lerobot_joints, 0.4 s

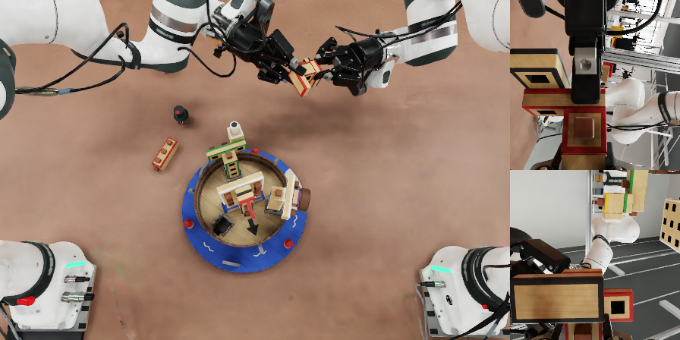R joints 24 38 -14 -109 92 65 33, 443 -132 275, -44 87 21, -90 -44 -3, 31. L joints -22 42 -19 -88 -75 103 27, 417 -88 285, -55 -83 -12, 7 -18 98, 32. Camera 0 1 849, 32 1 -95, 1 -100 0
{"right_j1.pos": 24.4, "right_j2.pos": 37.8, "right_j3.pos": -14.0, "right_j4.pos": -108.9, "right_j5.pos": 91.7, "right_j6.pos": 64.9, "right_j7.pos": 32.8, "right_grip.pos": 35, "left_j1.pos": -21.6, "left_j2.pos": 41.8, "left_j3.pos": -19.0, "left_j4.pos": -88.0, "left_j5.pos": -74.7, "left_j6.pos": 103.1, "left_j7.pos": 26.8, "left_grip.pos": 36}

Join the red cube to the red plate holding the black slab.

{"right_j1.pos": 25.4, "right_j2.pos": 37.4, "right_j3.pos": -12.9, "right_j4.pos": -109.2, "right_j5.pos": 92.1, "right_j6.pos": 65.1, "right_j7.pos": 32.6, "right_grip.pos": 0, "left_j1.pos": -22.4, "left_j2.pos": 41.9, "left_j3.pos": -19.1, "left_j4.pos": -87.6, "left_j5.pos": -76.3, "left_j6.pos": 106.4, "left_j7.pos": 28.1, "left_grip.pos": 0}
